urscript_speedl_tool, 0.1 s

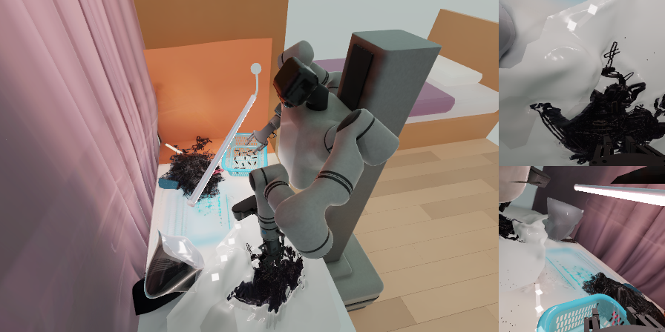R 13 697 911, -69 41 -60, -72 -44 53, 44. L 75 749 373, 11 98 -19, 80 2 59, 25. Camera 840, 0 67 74, 100 0 0

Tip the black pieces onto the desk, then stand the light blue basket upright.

speedl(in_tool([-0.005, -0.063, -0.076, 0.42, -0.26, -0.34]), a=5) # right
rq_move(75) # right
speedl(in_tool([0.000, 0.000, 0.000, 0.00, 0.00, 0.00]), a=5) # left
rq_move(152) # left
